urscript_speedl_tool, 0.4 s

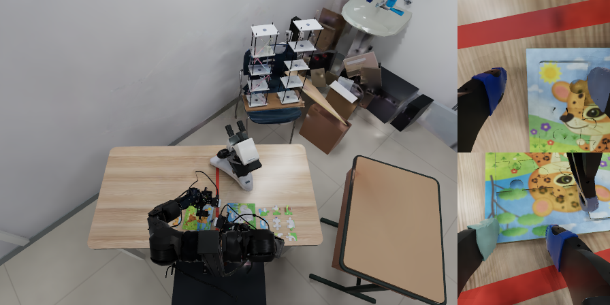R -89 1314 334, -84 49 25, 27 -1 96, 40. L -95 1310 431, 33 94 0, -15 5 -99, 66. Camera 1329, 0 86 51, 100 -1 0

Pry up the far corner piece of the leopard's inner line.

speedl(in_tool([0.000, 0.000, 0.000, 0.00, 0.00, 0.00]), a=5) # right
rq_move(155) # right
speedl(in_tool([0.000, -0.002, -0.008, 0.06, 0.00, -0.18]), a=5) # left
rq_move(91) # left
